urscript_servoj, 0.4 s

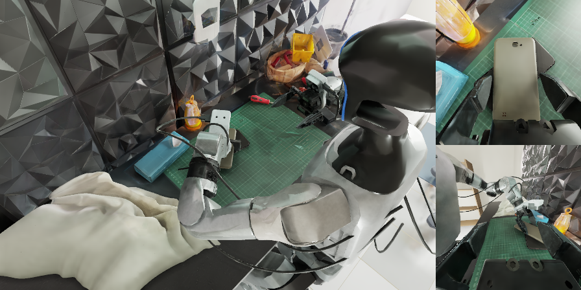R joints -4 -58 13 -3 59 -14 73, 214 -114 143, 13 99 1, 99 -13 -2, 82. L joints -57 41 -46 -7 -67 64 6, 321 13 28, 39 -50 -78, -78 -63 2, 78. Camera -38 367 663, 45 -43 -78, -69 -73 0
servoj([-0.0746, -1.0104, 0.2334, -0.0498, 1.0378, -0.2476, 1.2666]) # right
rq_move(0) # right
servoj([-0.9981, 0.7210, -0.7977, -0.1248, -1.1717, 1.1092, 0.1060]) # left
rq_move(14) # left

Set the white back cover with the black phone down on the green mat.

servoj([-0.0998, -0.9475, 0.2508, -0.0339, 1.0708, -0.2530, 1.2870]) # right
servoj([-0.9316, 0.8333, -0.7253, -0.2513, -1.1731, 0.9826, 0.0037]) # left
rq_move(58) # left
